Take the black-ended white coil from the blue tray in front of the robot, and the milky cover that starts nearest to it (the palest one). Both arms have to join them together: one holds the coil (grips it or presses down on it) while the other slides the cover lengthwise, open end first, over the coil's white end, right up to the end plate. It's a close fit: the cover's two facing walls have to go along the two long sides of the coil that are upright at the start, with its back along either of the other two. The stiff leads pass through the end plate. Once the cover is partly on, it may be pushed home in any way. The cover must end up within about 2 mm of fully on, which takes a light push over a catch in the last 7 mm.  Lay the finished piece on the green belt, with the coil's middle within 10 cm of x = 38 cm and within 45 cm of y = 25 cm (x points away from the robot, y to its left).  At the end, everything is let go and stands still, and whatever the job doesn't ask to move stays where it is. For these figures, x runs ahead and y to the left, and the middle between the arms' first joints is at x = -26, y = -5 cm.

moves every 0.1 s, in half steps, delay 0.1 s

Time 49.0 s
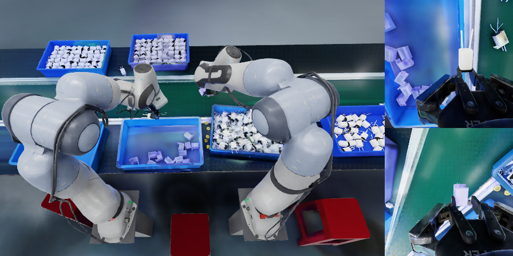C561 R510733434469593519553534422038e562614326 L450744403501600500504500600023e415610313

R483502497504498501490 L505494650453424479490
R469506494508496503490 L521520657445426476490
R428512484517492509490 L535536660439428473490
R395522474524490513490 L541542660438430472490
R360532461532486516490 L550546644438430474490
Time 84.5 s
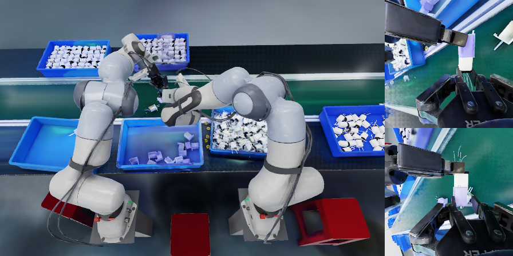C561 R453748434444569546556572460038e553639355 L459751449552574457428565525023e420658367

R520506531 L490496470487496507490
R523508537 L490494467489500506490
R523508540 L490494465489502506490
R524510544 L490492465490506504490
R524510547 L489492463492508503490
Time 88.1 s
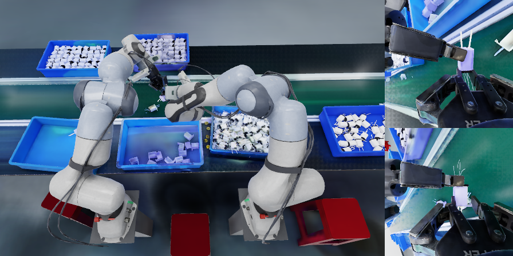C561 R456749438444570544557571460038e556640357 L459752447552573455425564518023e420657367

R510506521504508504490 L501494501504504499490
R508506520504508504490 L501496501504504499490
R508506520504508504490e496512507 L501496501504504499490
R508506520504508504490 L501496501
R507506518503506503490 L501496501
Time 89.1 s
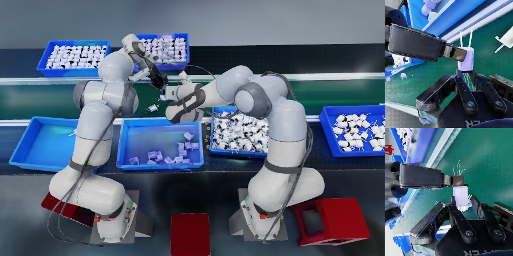C561 R457748439444569546555573459038e555641357 L460751448552574457426564520023e420657367

R504508510 L496498493
R504508510 L496498493500504500527
R504508510 L496498493500504500527
R504508510 L496498493500502500527
R503508508 L499496490497502500520
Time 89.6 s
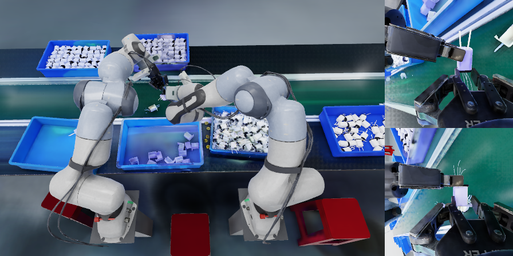C561 R457748440444568547555573459038e555641357 L459751449552574457426564520030e420657367

R499508504 L503494489496502499508
R486504497 L506494492
R479498493 L507496496
R477494494 L507496499
R482492499 L506498500
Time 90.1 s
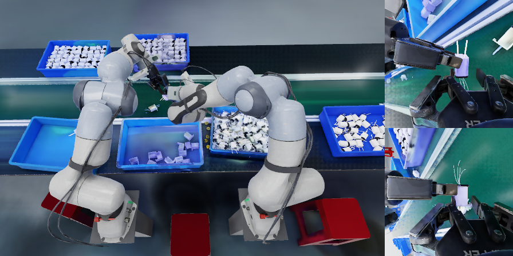C561 R459750441445569547555573459038e556642358 L458751448551574456426564521050e420657367

R487492501 L506498500
R494498503 L506500500
hold
hold
hold
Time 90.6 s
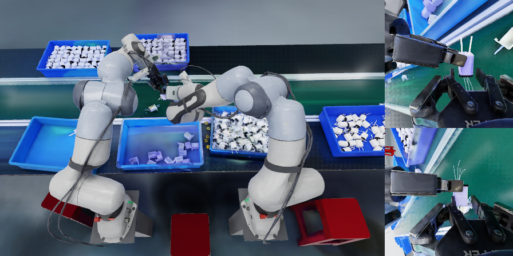C561 R457749441444568547554573459038e555642358 L459751447551573456426564521050e420657367

L496496507503500503500
L491490511503500506500
R503500500500500494490 L476474521506502511500
R503502500499500493490 L462462530508502517500
R506508503496498479490 L429446528511504523500
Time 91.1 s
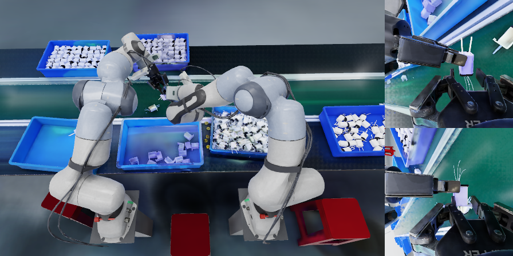C561 R457750441444568547554573459038e554642357 L458749448550575456425563523050e420656366

R508512506493498467490 L402436521511504528500
R513510510490496450490 L371432498513504530500
R510500507490494448490 L352430481513504530500
R506482506493496456490 L391450476508502520500
R508486509492498452490 L386454464508504517500
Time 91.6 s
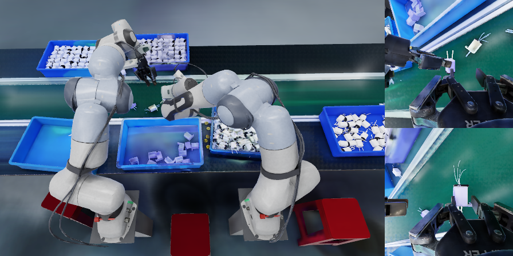C561 R459757442460582541572555458038e540640348 L438738451535585461417547529050e417648362

R517502511487498445490 L374456459511504520500
R527518518485498436490 L360456459511506523500
R525524528486498432490 L357450459514506523500
R518534533490498439490 L386456464513506518500
R514542537493498445490 L415466471511504514500
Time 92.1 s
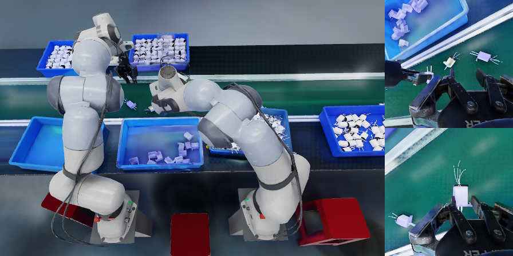C561 R461757441492595530588521458038e525642337 L413728445522591465412534534050e414636355

R510548535497498458490 L453484481508504509500
R508548531500500469490 L477498491506504506500
R507540527501502482490 L490506499
R508528520503502489490e490538516 L494508503
R510512516503504492490 L494506506
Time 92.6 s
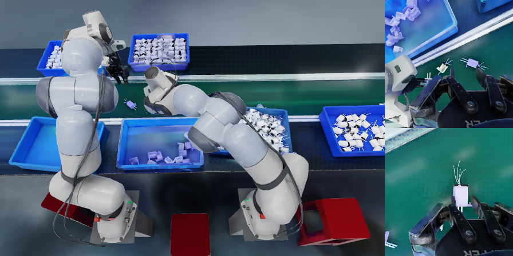C561 R461766444511596526592500460038e518654339 L405724441519593467411530535050e412630349

R511500511501504496490 L493504507
R508494509 L494502506
R510492507 L496500504
R510492507
R510492504
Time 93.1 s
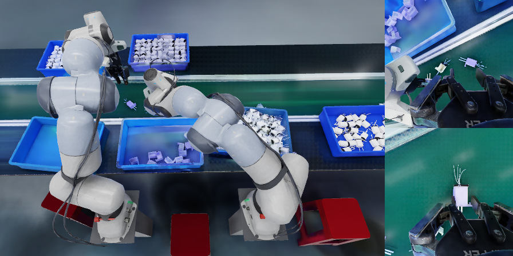C561 R461768445513595527592499460038e517656340 L404725442517593468411528537050e413630349

R510494504
R508494503
R506496503
R503496500
hold
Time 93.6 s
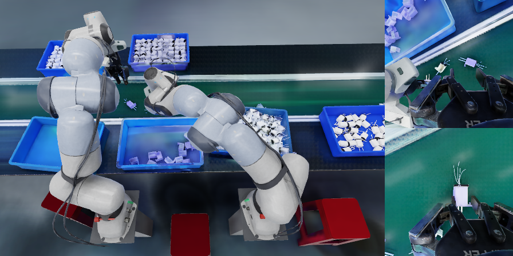C561 R463768446514595527591498459038e518656340 L404725442517593469411528537050e413630349

R500498497
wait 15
R501502499
R501506499
R501510499
R501514499
R499518499
R497520500
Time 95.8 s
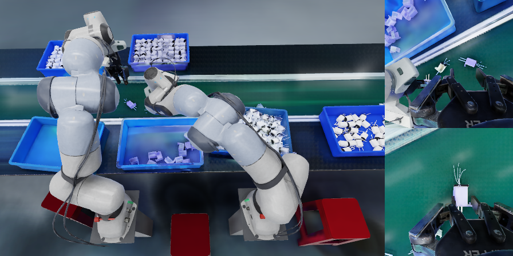C561 R463768445515595526591498459038e518656340 L404725442517593469411528537050e413630349

R496518501
R494518506
R493514507
R493514507
R493514510
R493512510
R493512510
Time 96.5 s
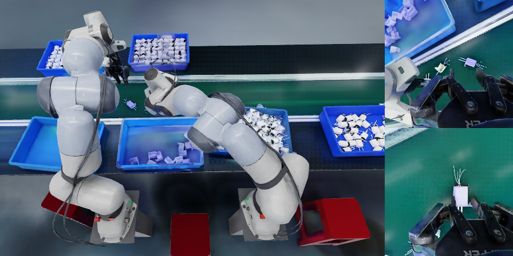C561 R464769444515596526591497459038e518656340 L404725442517593469411528537050e413630349

R494510508
R496508507
R496504507
R497504506
R497504506
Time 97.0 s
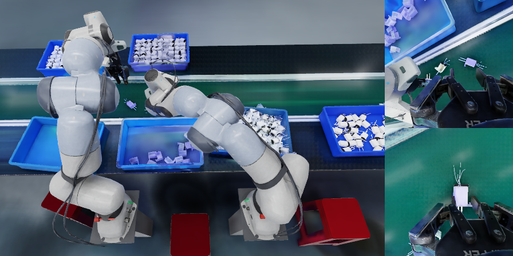C561 R463770445514595527591498459038e517657341 L404725442517593469411528537050e413630349

R499504504
R499502504
hold
hold
hold
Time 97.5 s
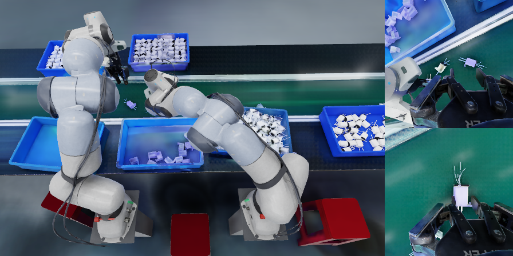C561 R462770446514595527591498459038e517658341 L404725442517593469411528537050e413630349

hold
R503502497499500499522
R503502497499500499522
R503502497499500499522
R503500497499500499515
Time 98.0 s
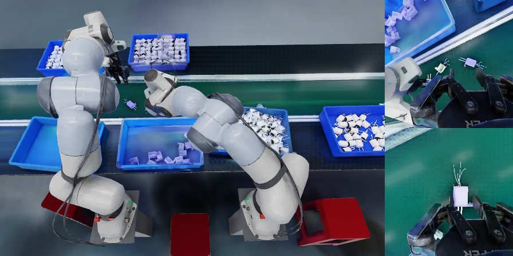C561 R463771446514595527591498459051e517658341 L404725442517593468411528537050e413630349

R500496500
R499490499
R499490499
R500492497
R503494497
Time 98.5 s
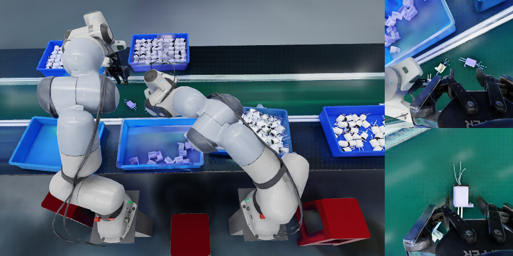C561 R462771446514595527591498459060e517659341 L404725442517593468411528537050e413630349

R503496497
R503498497
R501498496
R501498496
R501498496
R501496496
R501494496
R501484496
R501474496
R504450496
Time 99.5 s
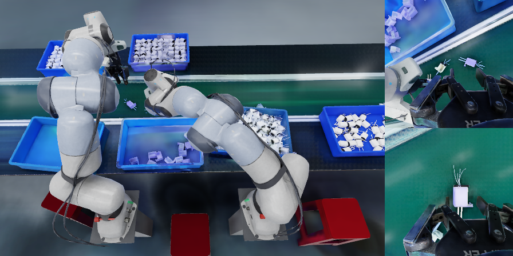C561 R462770446515595527591498459060e517658341 L404725442517593469411528537050e413630349

R507428496
R511402494
R516382493
R518388490
R521400487
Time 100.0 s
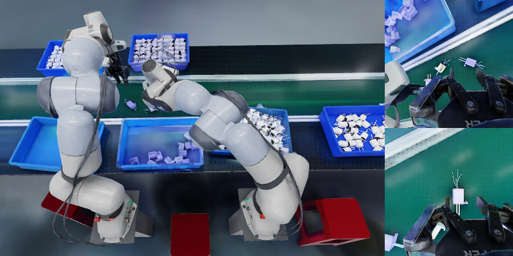C561 R463755447514595526590499457060e520652339 L404725442517593469411528537050e413630349

R520434486
R518464487501494496500
R513490490501494496500
R511502492501494496500
R509504494503494494500
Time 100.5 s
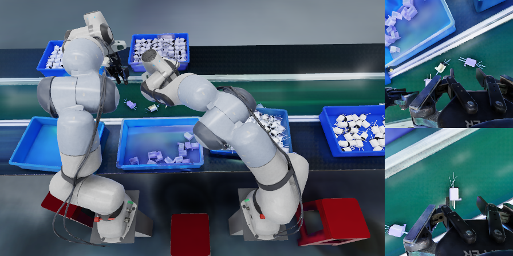C561 R464744446513596526590499457060e523645337 L404725442517593469411528537050e413630349

R507502496503494494500
R506500497504494496500
R506500500503494497500
R504500499
hold
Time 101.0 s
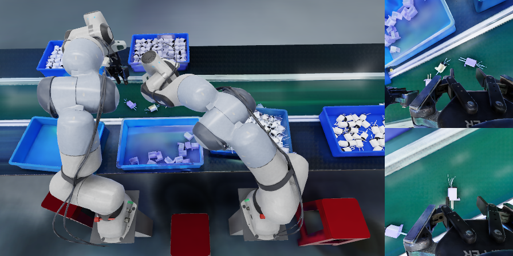C561 R465745445514595526591498458060e523645336 L404725442517593468411528537050e413630349

hold
hold
hold
hold
hold
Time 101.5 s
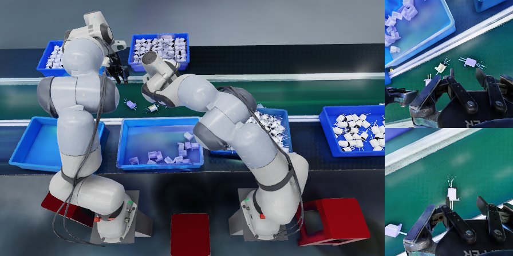C561 R465744445514595527591498459060e523644336 L404725442517593468411528537050e413630349

hold
hold
hold
hold
hold
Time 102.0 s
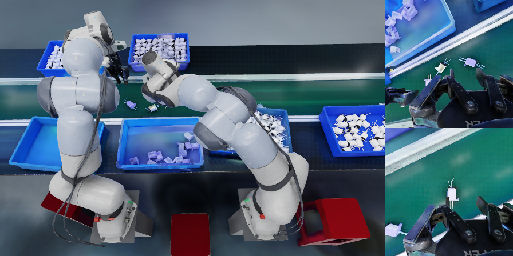C561 R465744445514595527591498459060e523644336 L404725442517593468411528537050e413630349

hold
hold
hold
hold
hold
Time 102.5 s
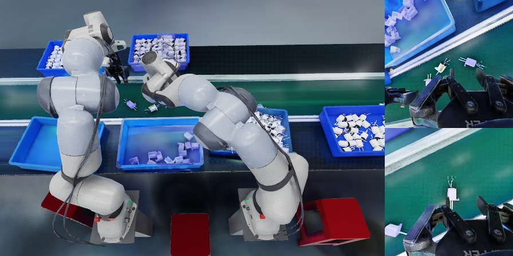C561 R465744445514595527591498459060e523644336 L404725442517593468411528537050e413630349

hold
hold
hold
hold
hold
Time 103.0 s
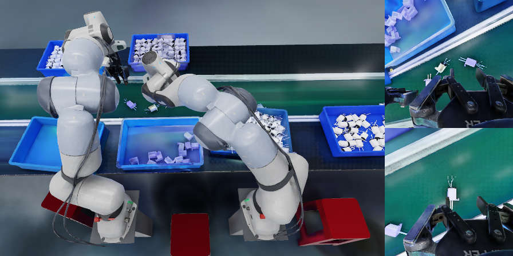C561 R465744445514595527591498459060e523644336 L404725442517593468411528537050e413630349

done
